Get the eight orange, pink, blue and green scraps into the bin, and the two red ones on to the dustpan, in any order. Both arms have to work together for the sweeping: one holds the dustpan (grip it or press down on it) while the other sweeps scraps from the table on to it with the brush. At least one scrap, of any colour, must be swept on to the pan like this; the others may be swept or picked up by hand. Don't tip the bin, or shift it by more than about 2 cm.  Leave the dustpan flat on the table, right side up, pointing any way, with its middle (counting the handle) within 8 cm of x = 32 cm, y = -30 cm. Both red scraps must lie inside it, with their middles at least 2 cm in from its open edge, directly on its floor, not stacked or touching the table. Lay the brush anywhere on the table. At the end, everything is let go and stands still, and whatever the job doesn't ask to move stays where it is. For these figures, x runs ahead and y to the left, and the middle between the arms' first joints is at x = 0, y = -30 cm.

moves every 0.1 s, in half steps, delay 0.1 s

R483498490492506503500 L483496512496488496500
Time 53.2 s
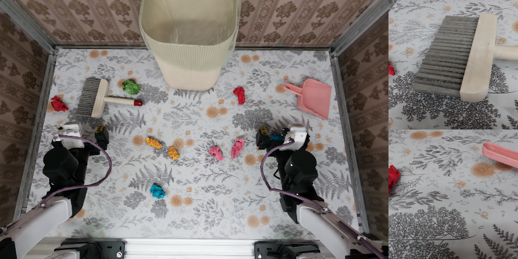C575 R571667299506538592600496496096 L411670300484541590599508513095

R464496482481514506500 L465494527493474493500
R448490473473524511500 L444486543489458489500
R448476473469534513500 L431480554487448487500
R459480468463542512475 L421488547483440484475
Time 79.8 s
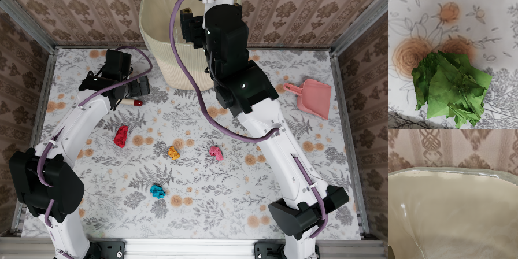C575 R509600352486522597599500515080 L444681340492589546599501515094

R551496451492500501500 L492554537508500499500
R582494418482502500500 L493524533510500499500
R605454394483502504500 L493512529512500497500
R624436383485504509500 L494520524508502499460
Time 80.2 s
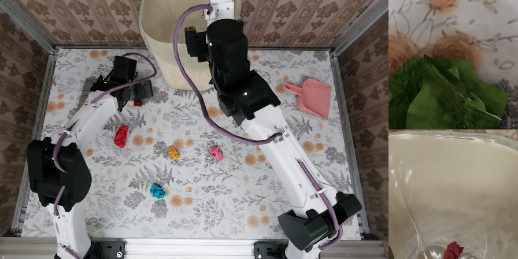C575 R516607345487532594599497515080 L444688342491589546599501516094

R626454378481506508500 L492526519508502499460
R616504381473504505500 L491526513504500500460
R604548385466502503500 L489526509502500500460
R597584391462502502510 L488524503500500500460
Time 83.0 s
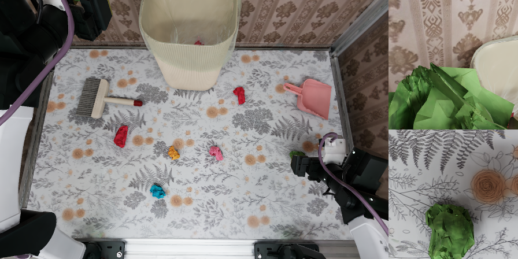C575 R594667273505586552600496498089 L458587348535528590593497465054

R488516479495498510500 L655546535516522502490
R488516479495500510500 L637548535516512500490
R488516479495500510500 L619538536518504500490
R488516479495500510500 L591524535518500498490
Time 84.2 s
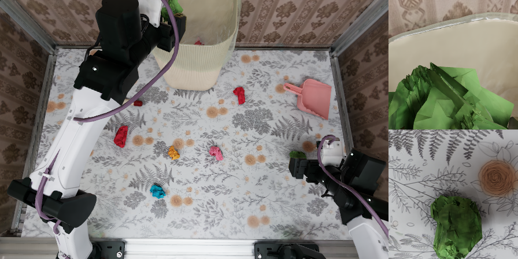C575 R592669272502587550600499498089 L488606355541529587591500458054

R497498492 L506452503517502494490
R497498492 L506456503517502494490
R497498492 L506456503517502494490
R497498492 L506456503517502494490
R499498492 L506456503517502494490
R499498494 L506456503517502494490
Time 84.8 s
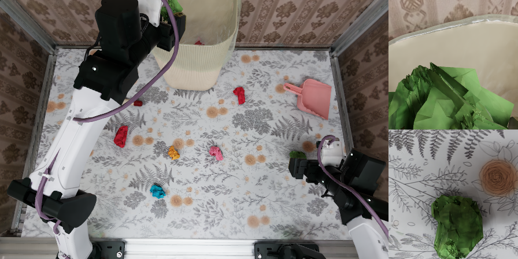C575 R592669271501586550600499498089 L488605355541528587591500458054

R499498494 L506460503515502493490
R497500494 L504466500513502495490
R497500494 L504476498508502497490
R497500494 L504482496506502499490
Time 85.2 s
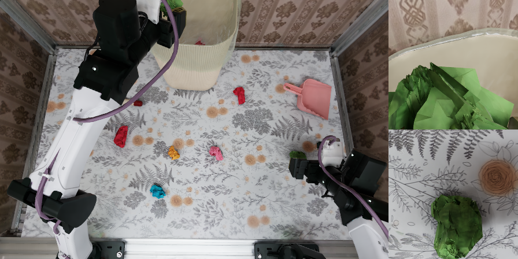C575 R592669271501586550600499498089 L488602356541524588591500458053

R499498494 L502484496
R499498494 L502486496
R499500494 L502486496
R499502494 L502486496
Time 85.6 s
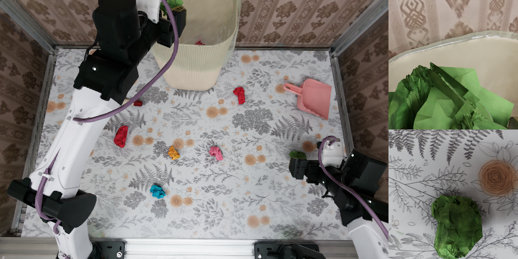C575 R592669271502586551600499498089 L488602356541523588591500458053

R499502494 L502486496
R499502494 L502486496
R499502494 L502486496
R499502494 L502486496
R498502496 L502488496
L502488496
L502490496
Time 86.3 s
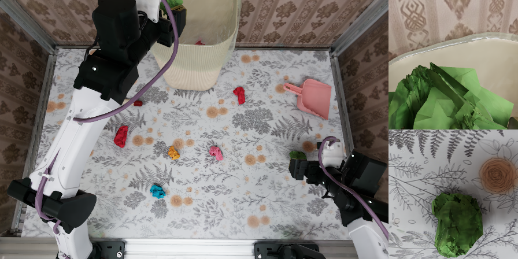C575 R592669271501586550600500498089 L488601356541523588591500458053

L502492496
L502492496
R498530504 L502492496502502500528
R497562508 L502492496502502500528
R498584518 L502492496500502500523
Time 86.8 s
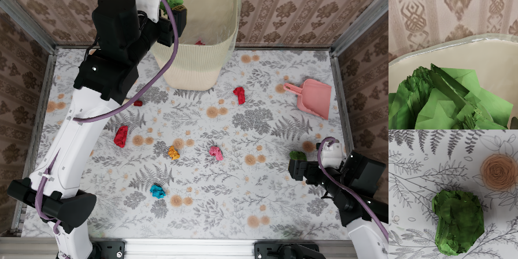C575 R592675269500588547600501498089 L488601356541522588591500458079

R501588536 L502492496
R505562549510500497500 L502492462494494499500
R507540553515500495500 L499494428486486499500
R509518547515502493500 L497496385476474496500
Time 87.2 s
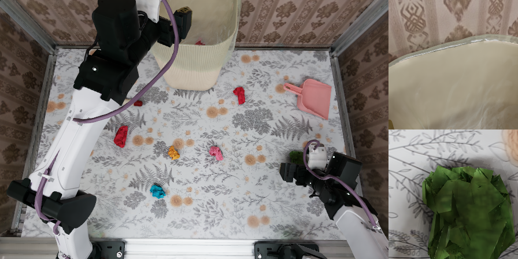C575 R591687271499589546600502498089 L490603351539527588591500459080

R506512537513502493500 L491476361473464493500
R503512526509502495460 L480484351469454493500
R504516518504502496460 L468512354462448494500
R503514514502502498460 L459568365456444498490
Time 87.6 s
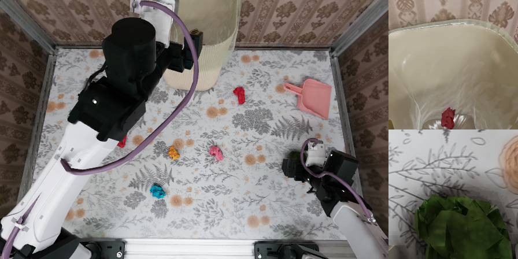C575 R592687273500587549600501498050 L494595330530531590595492471080

R501514508500500498460 L454608375450442501490
R499514506500500498460 L453638387447442503495
R498514504500500498461 L452644393449440505500
R498514504498500500461 L449646401453440506500
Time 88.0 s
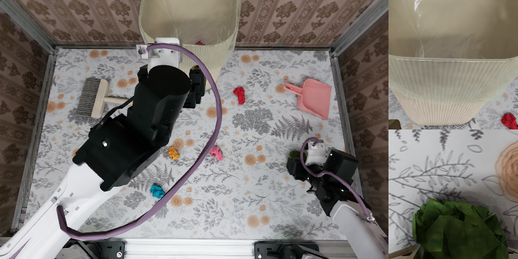C575 R592687274501586551600500498040 L494609312513550586599486494070

R498514504498500500461 L447642404455440504500
R495476506500500500490 L447646406457442506500
R491438507502500500490 L447652408455442508500
R474396520510498501490 L451662407455442510500
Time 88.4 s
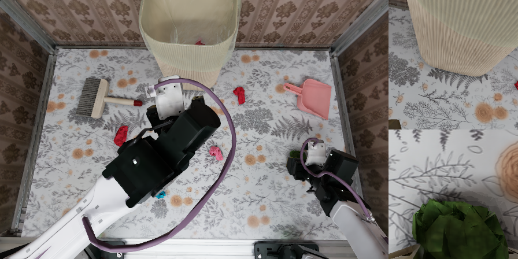C575 R592686273500587549600501498040 L493624299498564576596481518070

R462362541520496500490 L453670405452444513500
R443360553524496500490 L451678403450444517500
R433374552522498502490 L451672401450446517500
R427384553522500504490 L451664405452450515500
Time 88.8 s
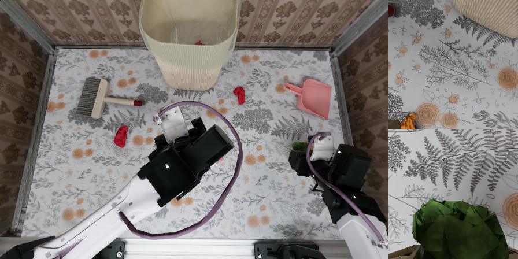C575 R583665280497579561600501504040 L493645288485578561589484543070

R430384558524504502490 L453656407454454516500
R434376564528506501490 L451634423462464516500
R433372568532506501490 L454612439470474519500
R435368572534508501490 L454578453478482520500
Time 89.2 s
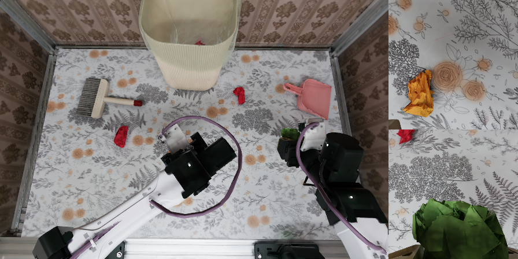C575 R569649288491572569600503509040 L492663280477586546580490559070

R435368572534508501490 L461552466482488518500
R434372576534508501490 L464538472486492519500
R434378576532508501490 L463534472486496521500
R434380578532508501490 L462534474486496521500
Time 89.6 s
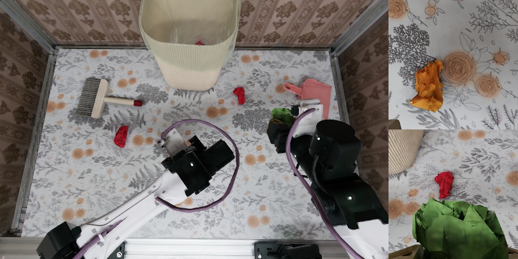C575 R556630297488560579599503513040 L491665279477587544578489562070

R432374578534508501490 L462534474486496521500
R430368580538508502490 L462534474486498521500
R430368580538506504490 L460534474486498523500
R430366580540506504490 L460534474486498523500
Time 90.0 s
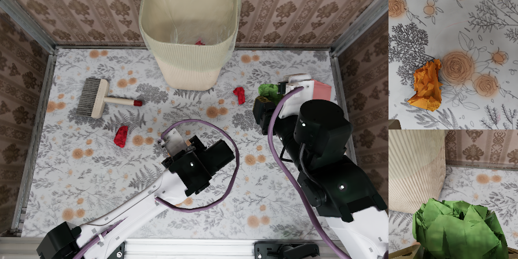C575 R542612308485547587599501516040 L492665279477587544578489562070

R428362581540506506490 L459534472486498523500
R422360583542506506490 L459534472486498523500
R419362585542506506490 L459534472486498523500
R416386596538506506490 L459532472486498523500
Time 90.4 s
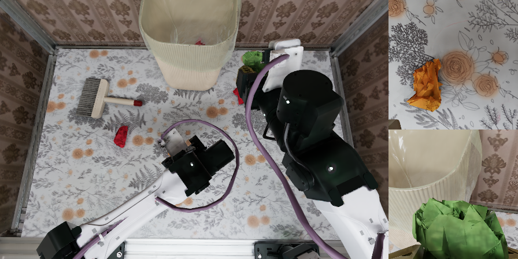C575 R531596317483535592598501518040 L492665279477587544578489562070

R415410606534506503490 L461530472486498523500
R420458621526506503490 L462526474486498521500
R426498625520508500490 L464524476488498521500
R436534622514508501490 L464524476488498521500
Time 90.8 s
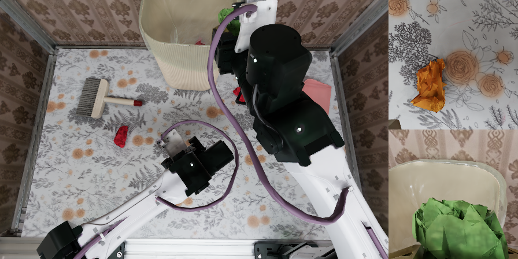C575 R517591336482527595598501518040 L491666279476587543578490562070

R442550617512508501490 L464524476488498521500
R455540594514506501490 L464524476488498521500
R465522575516506504490 L466524477488498521500
R479496546518506504490 L466520477488498519500
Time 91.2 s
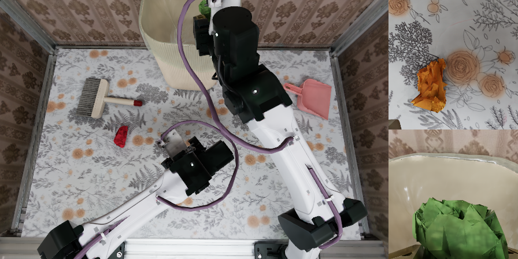C575 R511603349483530594598499518040 L490668278475587542578492563070

R489472529520506506490 L470512481490498515500
R494466520520506506490 L473504485493498513500
R494466518518506504490 L475502486493498511500
R492470515518506504490 L477502488493500511500
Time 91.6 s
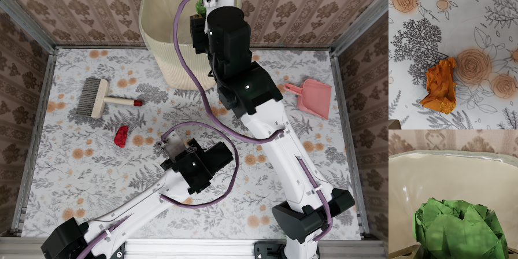C575 R510603350483528594598500518040 L490669277473587541577495563070

R492472515516506504490 L477502488493500511500
R494476516516506504490 L477502488493500511500
R494476516516506504490 L477502488493500511500
R494476516516506504490 L477502488493500511500
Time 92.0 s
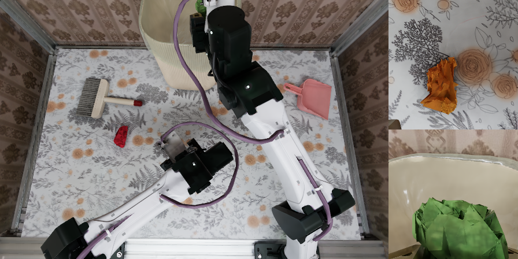C575 R510602351483527595598500518040 L489669277472587541577495563070

R494478516514506503490 L477502488493500511500
R494478516514506503490 L481502490495500510500
R494478516514506503490 L487502493497500508500
R494478516514506503490 L490502497
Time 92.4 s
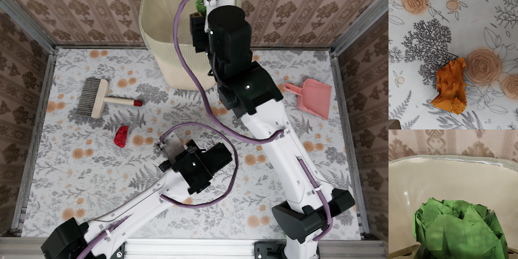C575 R510602351483527595598500518040 L488669276470587539578499563070

R494478516514506503490 L492502497
R494478516514506503490 L494502499
R495482514512504503490 L494502499
R493492511508504501490 L496500500
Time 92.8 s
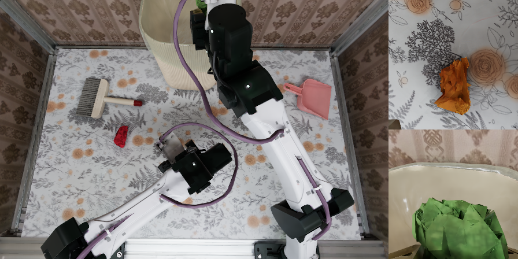C575 R510600352484523596599501516040 L487669276470587538578499563070

R493500505 L496500500
R494500503 L496500500
R494500501 L496500500
R492500501
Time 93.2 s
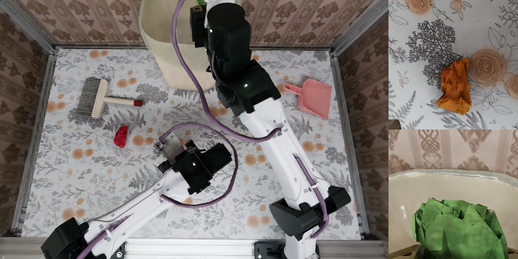C575 R510599352485522596599500515040 L487669276469587538578500563070

R492502501
R492502501
R492502501
R492502501
R492502501 L495532506
R492502501 L493564509
R492502501 L490588517
R494502501 L497592532505500494500
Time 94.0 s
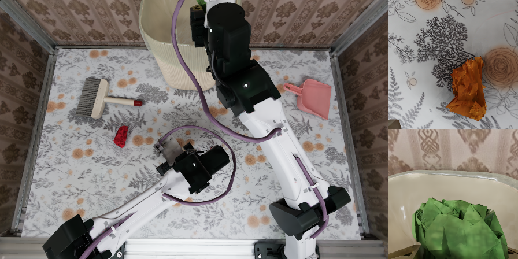C575 R510600353485521597599500515040 L484679273464587535577507563070

R496502500 L506568539509500491500
L510548545509500489500
L512528539509500489500
L511518531509502489500
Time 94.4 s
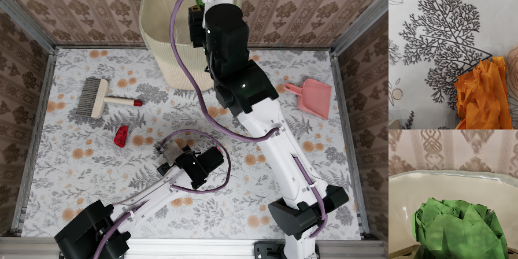C575 R509599353485521597599500515040 L483687276465587535577505563070

L510514525507502493460
L506516521505502492460
L503514514500502496460
L499514510500502496469
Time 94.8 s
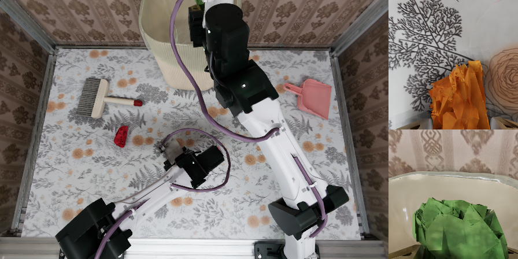C575 R509599353485521597599500515040 L485688278467586539578501563029

R500504500500500500540 L497514510498500498472
R500504500500500500540 L497514510498500498472
R500504500498500500535 L497514508498500496472
L499514510
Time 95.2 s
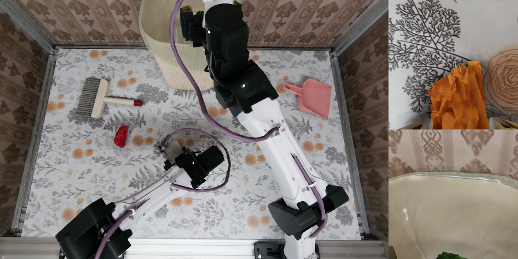C575 R509599353485520597599500515078 L485688278467586539578501563029

L497514510
L499514508
L497514508
L499476512502504498490
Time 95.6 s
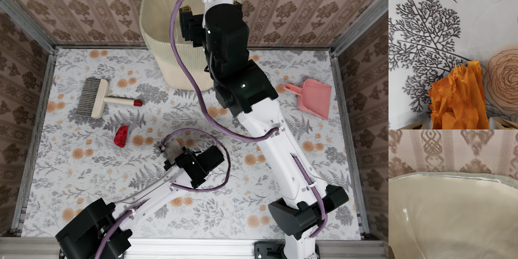C575 R509599353485520597599500515079 L485688278467586539578501563029

L499440514504508498490
R517500468492494497500 L499394526514520499490
R532500437487490493500 L502350540526530499490
R552500399479482488500 L510314561539540496490
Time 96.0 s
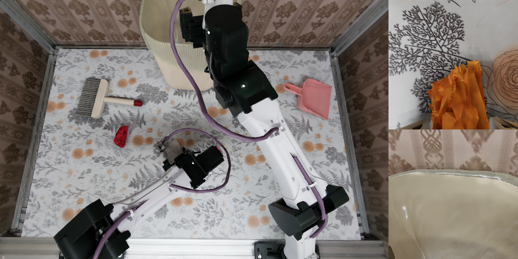C575 R510607349485529594599497517079 L484679279469584544583501556029

R563466369483474490500 L511304573545544496490
R576456361485472492500 L510312581544548500490
R578474363483470492500 L511320590546548500490
R569522372475468488491 L515316598549548497490
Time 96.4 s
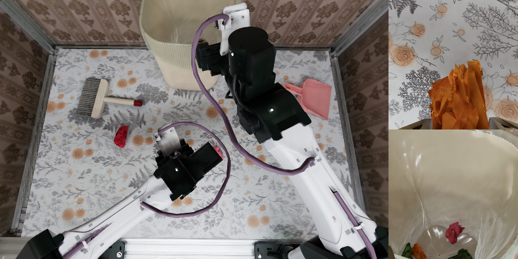C575 R521602332478537590596495526079 L484660285477577559592498538029

R556566379469466485491 L520304600553548493490
R547600386466464483495 L524294601555550491490
R543610390466464483500 L526284601557550489490
R535606393467464485500 L529278599559552488490
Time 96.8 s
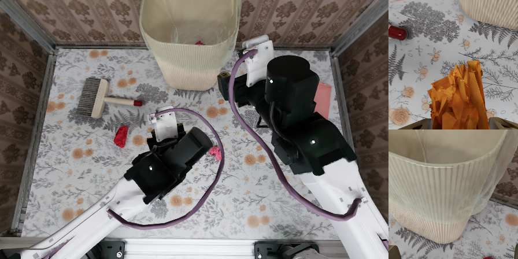C575 R531618314470556577591492541071 L484640298491565575599498513029

R527602392471464487500 L531274593560554486490
R511600391473466489500 L532270589560556486490
R501602390473466489500 L534262584560558484490
R486600394471466489500 L532256581562560484490
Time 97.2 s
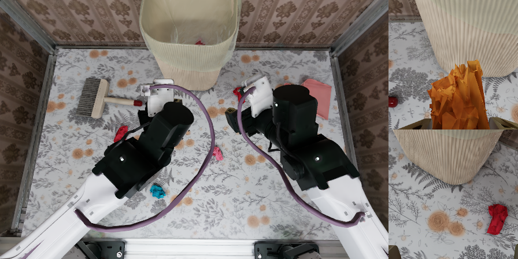C575 R534636300466570563584492554071 L485620311509553584600498491029

R476602393471466489500 L530256579564560484490
R464604394471466489500 L533278592562558486490
R458606389469466489500 L538310608559556490490
R461600400473470491500 L542380625547546492490
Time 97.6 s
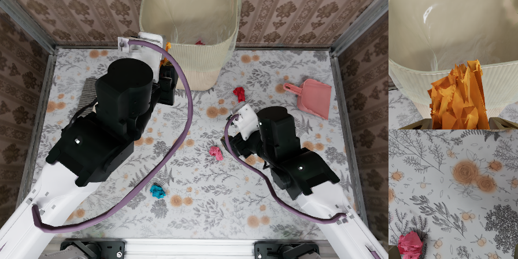C575 R529652289464580548575494565071 L486597324527537589596497472029

R466600410475474492500 L540434630539538494490
R478590434478480494500 L537474620531528493490
R484578456486486499500 L531484612531522491490
R492550477492492501500 L524466589533518489490
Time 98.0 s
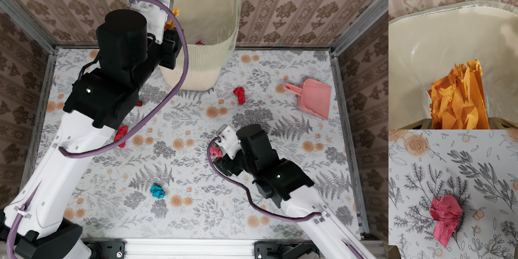C575 R526665279465587536568497573071 L490607345534538586593500463029

R494528483496494504500 L519442572536516485490
R491510489497494506500 L512412543538514484490
R493508487497494506500 L508406525536512485490
R496510483495494506500 L507406515533510487490
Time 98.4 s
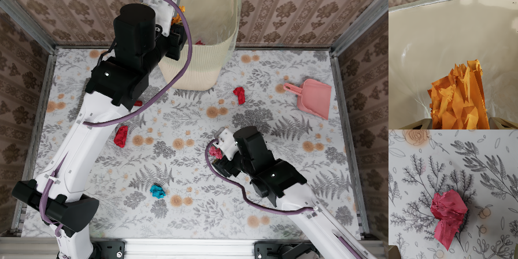C575 R525667279465587535568497573071 L491611352537536586592500461029

R496512483495494506500 L507408513531510487490
R496512482495494506500 L505408513531510487490
R496512482496496504500 L505408513531510487490
R498512482494496503500 L505408513531510487490
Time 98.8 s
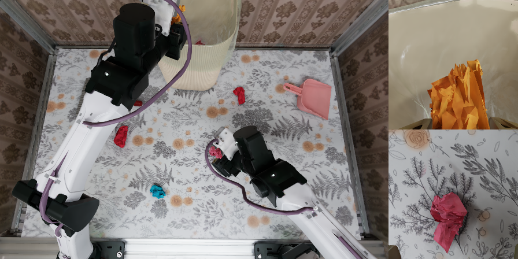C575 R525667279465586536568497574071 L492611352537536586592500460029

R498514482494496503500 L505408513531508487490
R498514482494496503500 L503408512531508487490
R498512482494496503500 L503408512531508487490
R498514482494496503500 L503408512531508487490
R498514482494496503500 L503408512531508487490
R498514482494496503500 L503408512531508487490
R498512482494496503500 L503414512531508489490
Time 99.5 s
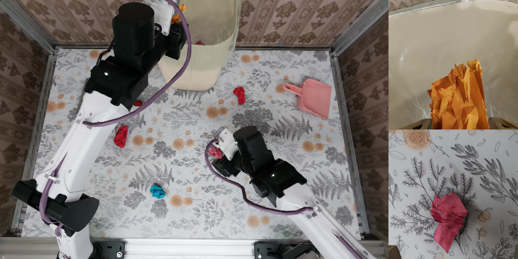C575 R525667279465586536567497574071 L492608353539532586591499459029

R498514482494496503500 L503430510525506490490
R498512482494496503500 L503450506519504494490
R498510484496496504500 L506460505515502493490
R498510484496496504500 L506466505513502495490
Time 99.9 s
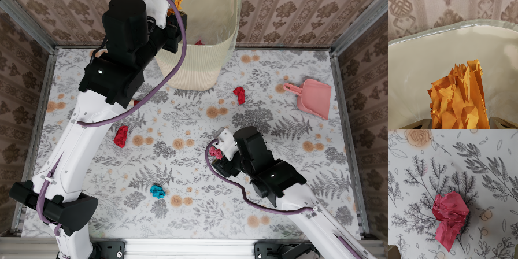C575 R525668278465587535567498574071 L492604353541528587590500457029

R497508486496496504500 L506468505513502495490
R497508486496496504500 L504470504513502495490
R497506486496496504500 L504476504511502495490
R497506488 L504478504511502495490
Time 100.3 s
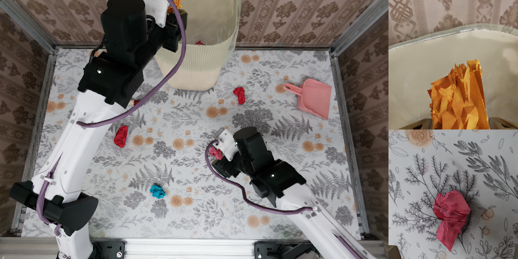C575 R525668278464587535567498574071 L492603353542526587590500457029

R497506488 L504478504511500495490
R499506488 L504478504511500495490
R499506488 L504478504511500495490
R499506488 L504478504511500495490
R499506488 L504480504511500495490
R490538495496498504509 L502480504511500495540
R483568504496498502509 L502480504508500497540
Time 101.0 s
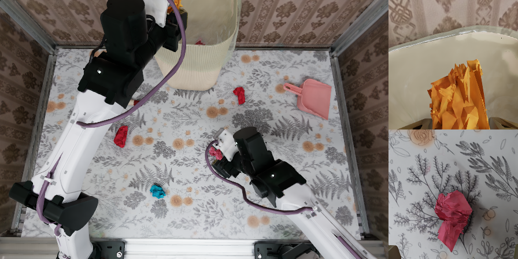C575 R525669278463586534566499575074 L492602353542526587590500457035

R477592514498500502506 L504482504508500497540
R470594523 L502484504508500497514
R471566525506500505500 L493482467506510503509
R473542528507502507500 L486482432503520508500
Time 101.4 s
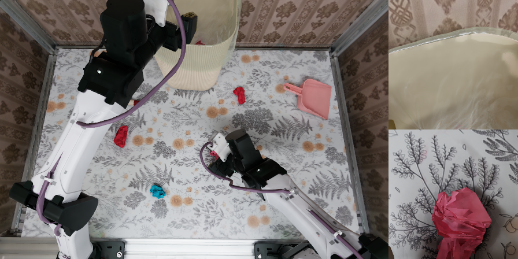C575 R522685278465589529565501576080 L492603353542526587590500456079

R482520522507504507500 L475482389500532516500
R489514513506504505500 L466444358506542517500
R493512505502504502460 L463438342508550519500
R498516498500504500460 L467464340506556523500
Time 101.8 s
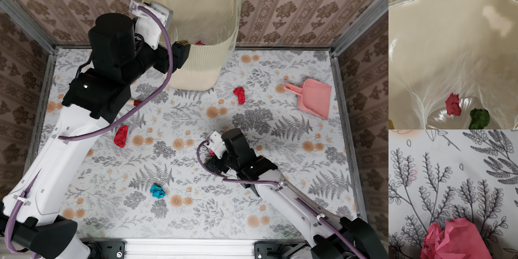C575 R519687282462586533565500576051 L486605334554537576579507440079

R500516496498504500460 L475514347499558526500
R505516494498504498460 L478556351493558529500
R507516495496504498466 L482582358489558531500
R507516493496504498466 L482586358489560531500
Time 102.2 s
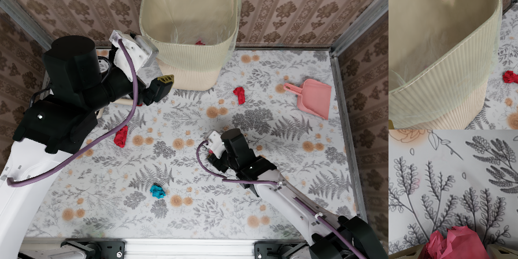C575 R519687282461585534565499576036 L481612316564548560562513423079

R509482495498506498466 L479582359491560529500
R509446495500508500490 L478580357493560527500
R510404505506512505490 L476582355491560527500
R508360517515514510490 L474584353491560527500
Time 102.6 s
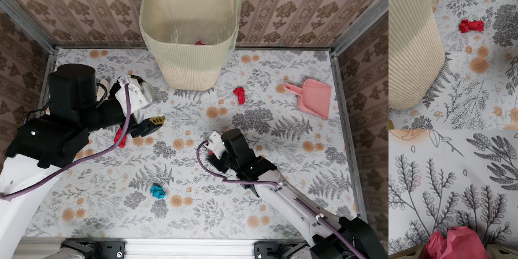C575 R519682281460585534565500576036 L477629297569563536534515407079

R506334537523518516490 L472586353489560527500
R508334543524520518490 L470590350489560527500
R516348544522524518490 L468590350487558527500
R522354546521524516490 L469590348487558527500
